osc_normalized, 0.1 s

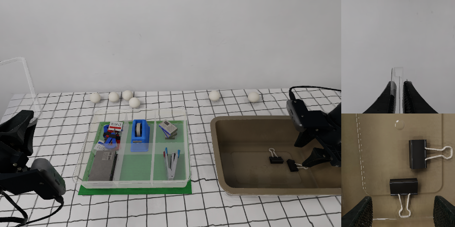R 312 -308 76, 1 21 -98, 100 -5 0, 50. L 267 283 269, 100 -6 0, 0 0 -100, 6. Camera 13 18 546, 69 2 -73, 0 -100 -3

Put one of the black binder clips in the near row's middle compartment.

[0.005, 0.002, -0.065, 0.000, 0.001, 0.015, -0.02, 0.000, 0.000, 0.000, 0.000, 0.000, 0.000, 1.00]
